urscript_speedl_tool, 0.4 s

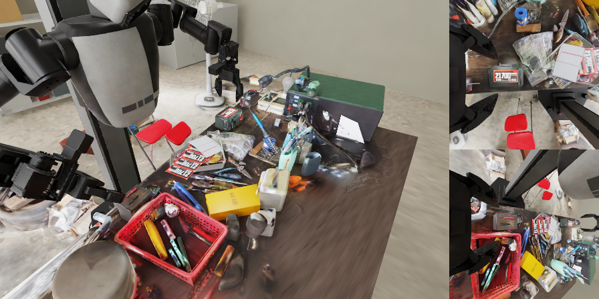R -329 581 543, 32 77 55, 86 0 -51, 92. L 23 584 1158, -1 100 0, -81 -1 59, 92. Camera 733, 0 61 79, 100 -1 0

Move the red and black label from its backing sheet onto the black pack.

halt
